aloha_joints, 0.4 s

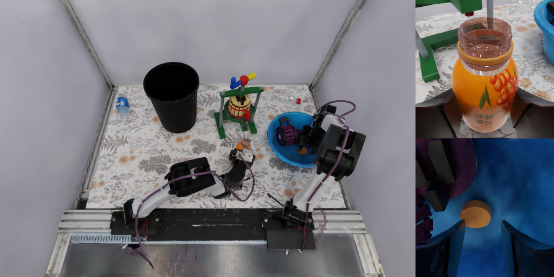R joints -24 110 72 -42 -1 -2, 320 -445 30, 18 -6 -98, -36 -93 -1, 50. L joints -72 141 68 79 -57 7, 303 -142 64, 96 -25 7, -25 -97 -4, 53. Camera -177 8 961, 51 1 -86, 1 -100 -1
[-1.255, 2.460, 1.186, 1.377, -0.989, 0.128, 0.61, -0.418, 1.914, 1.251, -0.725, -0.017, -0.043, 0.57]

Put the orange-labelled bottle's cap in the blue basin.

[-1.237, 2.506, 1.209, 1.391, -0.991, 0.103, 0.14, -0.418, 1.914, 1.251, -0.725, -0.017, -0.043, 0.57]
